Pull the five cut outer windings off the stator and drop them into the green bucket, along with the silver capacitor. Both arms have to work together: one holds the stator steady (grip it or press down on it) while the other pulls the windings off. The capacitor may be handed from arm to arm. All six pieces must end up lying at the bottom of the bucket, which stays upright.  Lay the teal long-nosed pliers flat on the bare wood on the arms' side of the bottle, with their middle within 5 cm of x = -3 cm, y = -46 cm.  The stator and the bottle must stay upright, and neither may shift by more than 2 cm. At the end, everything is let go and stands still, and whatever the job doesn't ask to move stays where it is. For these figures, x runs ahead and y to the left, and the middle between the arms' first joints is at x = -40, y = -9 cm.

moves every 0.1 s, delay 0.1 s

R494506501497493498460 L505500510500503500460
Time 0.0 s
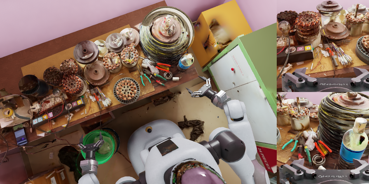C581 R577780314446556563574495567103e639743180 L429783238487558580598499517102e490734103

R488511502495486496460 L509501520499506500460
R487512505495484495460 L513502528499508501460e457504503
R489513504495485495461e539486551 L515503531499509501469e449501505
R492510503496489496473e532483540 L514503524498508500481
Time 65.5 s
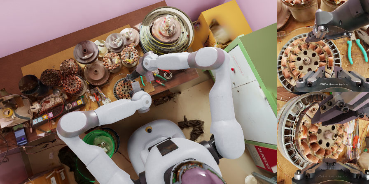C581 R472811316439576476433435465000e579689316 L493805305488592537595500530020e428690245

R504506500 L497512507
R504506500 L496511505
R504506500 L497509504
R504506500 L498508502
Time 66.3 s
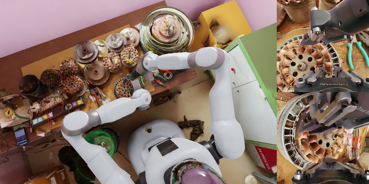C581 R472811316439576476433435465000e579689316 L492811309488592537595500531020e428699245

R504506500 L499503503
R504506500 L499502501
R504506500
R504506500
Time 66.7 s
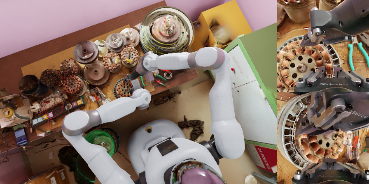C581 R472811316439576476433435465000e579689316 L492812310488592537595500531020e428700245

R504506500
R504506500
R504506500
R504506500
R504506500
R504506500
R504506500 L500500500500500500480
R504506500 L500500500500500500480
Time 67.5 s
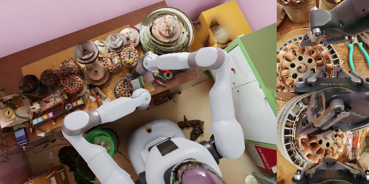C581 R472811316439576476433435465000e579689316 L492812310488592537595500530016e428700245

R504506500 L500500500500500500489
R504506500 L500500500500500500489
R504506500 L500500500500500500489
R504506500 L500490500
R504506500 L500481499
R504506500 L501470490500501499490
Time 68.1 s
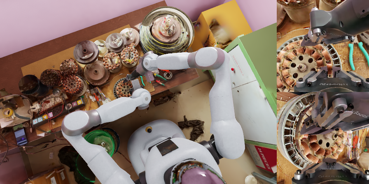C581 R472811316439576476433435465000e579689316 L492811310488592537595501530012e427699244

R504506500 L503467478500503497490
R504506500 L499468465499510494490
R504506500 L494470458497515491490
R504506500 L490471456497515490490e458485436
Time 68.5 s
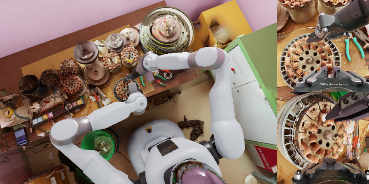C581 R472811316439576476433435465000e579689316 L490798300497593536598495521012e418692234

R504506500 L490471456497515490490e464488431
R504506500 L493474461498513490490
R504506500 L493476468499511492490
R504506500 L497487481499506496490
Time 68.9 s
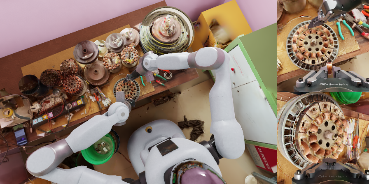C581 R472811316439576476433435465000e579689316 L486788284517594531598482502012e405687210

R504506500 L500496495
R504506500 L502499499
R504506500
R504506500
R504506500
R504506500
R504506500
R504506500
R504506500
R504506500 L496505499e500501499
R504506500 L486520495498499501490e499501497
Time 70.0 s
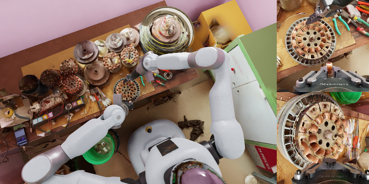C581 R472811316439576476433435465000e579689316 L485786281520593530598479498012e403686203

R504506500 L471540488495497503490e499502497
R504506500 L456558479493496505490e499503495
R504506500 L444571467492496506490e498504493
R504506500 L436578451490496507490e498504492
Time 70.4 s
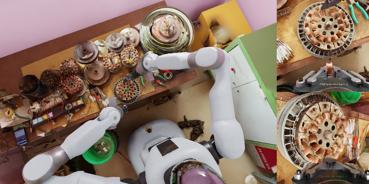C581 R472811316439576476433435465000e579689316 L473803274515596524599484501012e403687202

R504506500 L431579435488497507490e498505492
R504506500 L430574422487500507490e498505492
R504506500 L431565413486502508490e498505493
R504506500 L439553411487503507490e499504494
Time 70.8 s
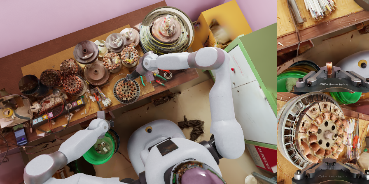C581 R472811316439576476433435465000e579689316 L447834246506600507600494503012e402688198

R504506500 L449540418489503505490e499503495
R504506500 L461526434491502503490e499502495
R504506500 L475514460494501502490e499502497
R504506500 L489506487e500501499
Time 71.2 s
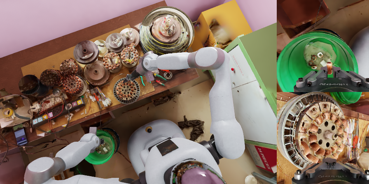C581 R472811316439576476433435465000e579689316 L429848215500600492600500499012e401689196

R504506500 L496502499
R504506500 L498500501
R504506500 L498500502
R504506500 L499500502
R504506500
R504506500
R504506500
R504506500
R504506500
R504506500
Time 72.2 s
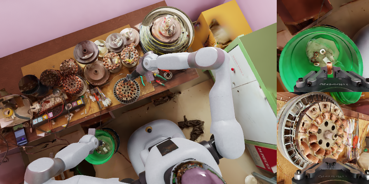C581 R472811316439576476433435465000e579689316 L427849213499600491600501499013e401689196

R503494500 L499500500500500500529
R503483501 L499500500500500500529
R509481508504500496500 L500500500500500500523
R516485515508501493500 L500500500500500500507
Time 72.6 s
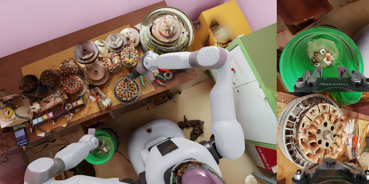C581 R474808317441578478431437464000e580686316 L427849213499600491600501499036e401689196

R524493518511502490500 L500492500e501490503
R529498519512502488500 L500483500e501483499
R517499509507501493500 L503487500
R515499509506501493500 L504481497
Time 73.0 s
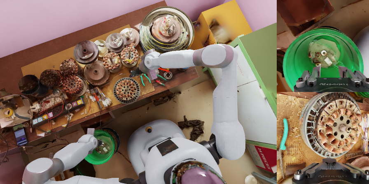C581 R483806325452587491422453458000e581676315 L426845215499600492600501499040e401685196

R524502514509501490500 L502470495
R517499511508501493500 L502476499e503476497
R517503510508501492500 L503481498e504478504
R522508513510501489500 L502479497
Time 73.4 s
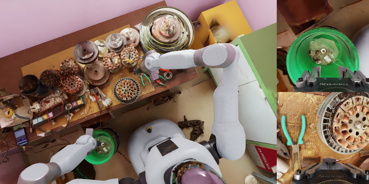C581 R491807330462593502416467456000e580672313 L426836214499600491600501499040e402678192

R514504508507500493500 L503485498
R511507506506501494500 L504495497
R513511509508501492500e493506501 L503499496e502496507
R512512506507500492500e493509502 L503500497e502496509
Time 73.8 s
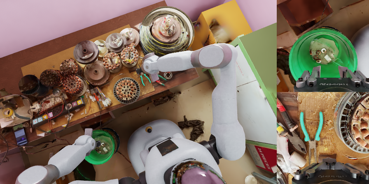C581 R498810336474596514412483455000e576670313 L426832214499600491600501499040e403673191

R505508500503501496500
R503507500503501497500 L502500498
R503507502503500497500
R504509501503500497500e498510502
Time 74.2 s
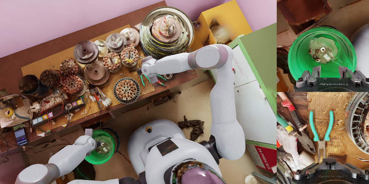C581 R501813337481596520411492455000e574673313 L427832214499600491600501499040e403673193

R504507503503500497500e502511503
R502506501502501498500
R502504502
R502505502502500498500
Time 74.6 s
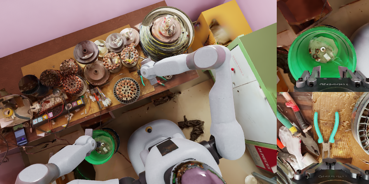C581 R503816338485596523411497455000e574676314 L427832213499600491600501499040e403672193

R503505502502500497500 Le501498505
R501504501e503510502 Le501498505
Re507509503
hold
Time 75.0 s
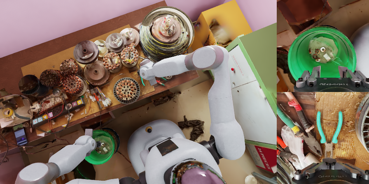C581 R504817339488596526411500455000e573678314 L427832214499600491600501499040e403672194

hold
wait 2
R499508501501500501527
R498516502501500501527
R499517501500500501522
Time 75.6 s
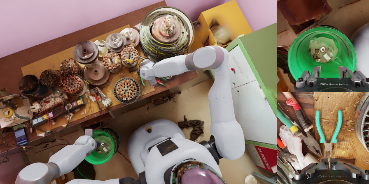C581 R504819339487596526410500456013e574680315 L427832213499600491600501499040e403672194

R498514501500500500507
R499511501e503515502
R499510500e505515502
R499508499
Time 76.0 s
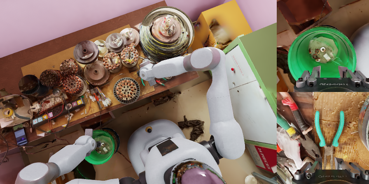C581 R504825340487596526411500455027e573686315 L427832213499600491600501499040e403672195

R499506500
R499506500
R499506499
R498506499e504510501
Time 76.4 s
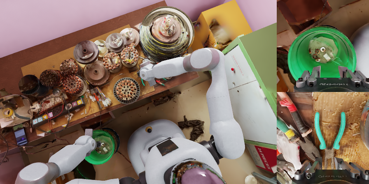C581 R504827340487596526410500456027e574689315 L427832213499600491600501499040e403672195

R499504499e505509501
R500502498
hold
hold
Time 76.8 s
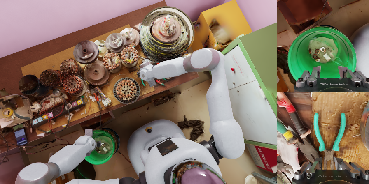C581 R503829340487596526410500456027e575691316 L427832213499600491600501499040e403672195

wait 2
R500500500500500501473
R500500500500500501473
R500500499500500500482
R499500499500500500483
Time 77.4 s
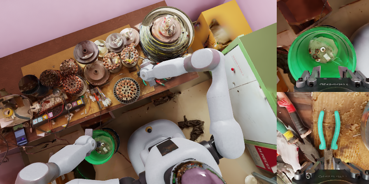C581 R504828340486596526410499456018e575691316 L427832213499600491600501499040e403672195

R500488499500500500483
R501475499
R515466491501503501490
R529465482501508501490
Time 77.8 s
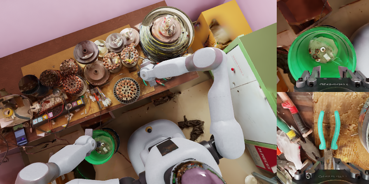C581 R505823339487595527410500457018e578687316 L427832213499600491600501499040e403672195

R538469472499509500490
R537470472499508500490
R538470473500509500490
R539471473500509500490
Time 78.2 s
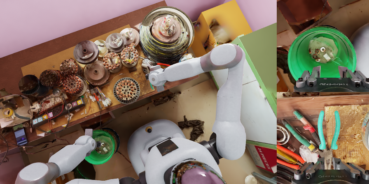C581 R520810329491595528405500470018e591677315 L427832213499600491600501499040e403672195

R533475475499507501490
R527478480500506501490
R515487489500504500490
R504495496
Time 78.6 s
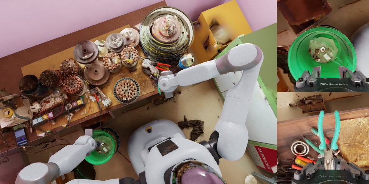C581 R532801320493596529402499480018e603671312 L427832213499600491600501499040e403672195

hold
R499499502
R500499502
R500499501
R499499501
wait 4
R501501500e500499500
R503504496498502500490e498499500
R506508491495505499490e496498500
R509511487494507499490e492497501
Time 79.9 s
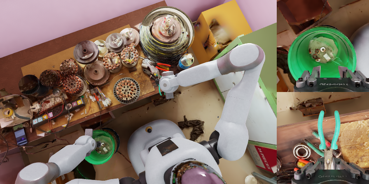C581 R534802318494596526402499483018e604670311 L427832213499600491600501499040e403672195

R511514486493509499490e490495501
R514516483492511498490e488495501
R515516484492513498490e486494501
R516516484492515498490e485493500
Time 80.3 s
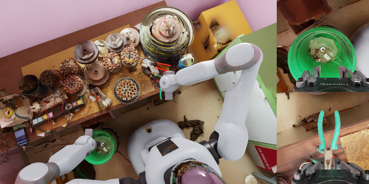C581 R538807311499599515400499498018e600669312 L427832213499600491600501499040e403672195

R518516487493518497490e484493500
R519515491494520497490e482493500
R519513495495521497490e482492499
R521512500497522496490e481492498
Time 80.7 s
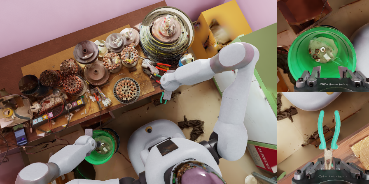C581 R545813304504600503404503526018e593666311 L427832213499600491600501499040e403672195

R521511505500522496490e481492498
R522509510502523495490e481492498
R523507514503523495490e481492497
R523506519505522495490e481492496
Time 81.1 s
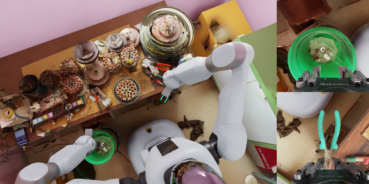C581 R552817305510599499419509558018e586663311 L427832213499600491600501499040e403672195

R525504522506521495490e482493496
R525502523507520495490e483493496
R526500525508519494490e485494496
R525498524508517494490e486495496
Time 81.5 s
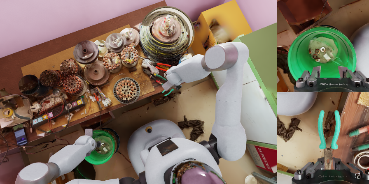C581 R562819313517598503442508581018e579660309 L427832213499600491600501499040e403672195

R522497523508514495490e487495496
R520496521507512496490e489495496
R517496517506510497490e491496497
R513496514505507497490e493497498
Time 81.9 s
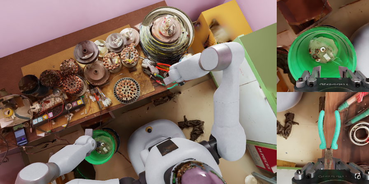C581 R570818321524597508460502592018e575658308 L427832213499600491600501499040e403672195

R508498508503504498490e496499499
R503499504e498500499
R502500502
R501500502
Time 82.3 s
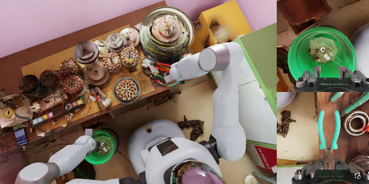C581 R572817324527596510465500594018e573657307 L427832213499600491600501499040e403672195

R502500501
hold
hold
hold
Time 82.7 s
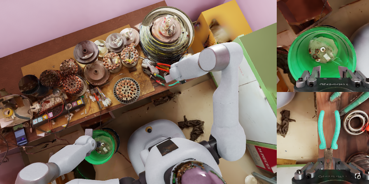C581 R573817325527596511465499594018e573658308 L427832213499600491600501499040e403672195

hold
R505509503
R509516505
R509517504
R506514503
R504513503
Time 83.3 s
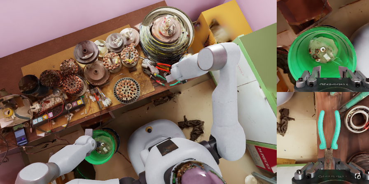C581 R575822326527596511465499594018e573662309 L427832213499600491600501499040e403672195

R503512502
R503510501
R502508501
R502507501
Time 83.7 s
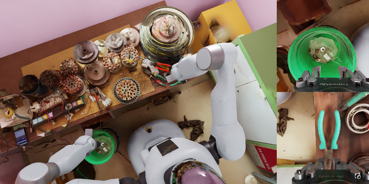C581 R576826327527596511465499594018e573665311 L427832213499600491600501499040e403672195

R501505501
R501506501
R501507500
R501506499
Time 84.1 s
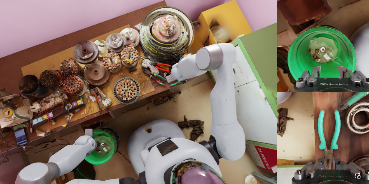C581 R577828327527596511465499594018e573667311 L427832213499600491600501499040e403672195

R500503499
hold
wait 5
R500500500500500500514
R500500500500500500512
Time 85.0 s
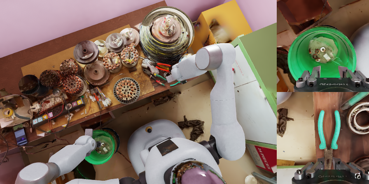C581 R577829327527596511465499594018e573668312 L427832213499600491600501499040e403672195

R500500500500500500510
hold
hold
hold
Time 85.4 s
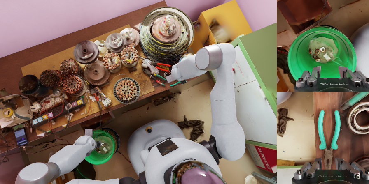C581 R577829327527596511465499594028e573667311 L427832213499600491600501499040e403672195

hold
R499487500
R498475500
R493459498
R490451495
R488454496
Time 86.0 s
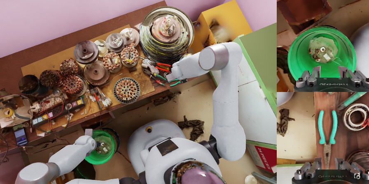C581 R575818327527596510466500594028e574659308 L427832213499600491600501499040e403672195

R489461496
R495478496
R498492498
R501500498
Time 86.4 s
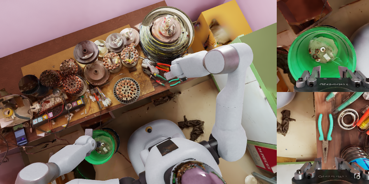C581 R571805326526596511465499594028e575647302 L427832213499600491600501499040e403672195

R501500499
hold
hold
hold
